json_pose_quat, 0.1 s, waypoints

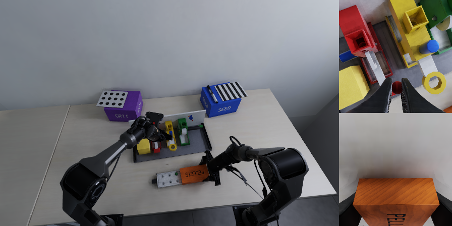R 207 -141 16, -5 50 -86, -100 -10 0, 72. L 350 68 148, 34 -19 -92, -33 -94 7, 12. Camera -77 17 874, 62 -1 -79, -6 -100 -3
{"right": {"position": [0.207, -0.141, 0.016], "rotation": [0.177, -0.715, 0.648, 0.193], "gripper": 0.072}, "left": {"position": [0.350, 0.068, 0.148], "rotation": [0.067, 0.968, -0.155, 0.187], "gripper": 0.012}}

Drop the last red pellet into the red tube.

{"right": {"position": [0.211, -0.141, 0.017], "rotation": [0.179, -0.702, 0.664, 0.188], "gripper": 0.043}, "left": {"position": [0.411, 0.095, 0.157], "rotation": [0.062, 0.953, -0.196, 0.223], "gripper": 0.008}}
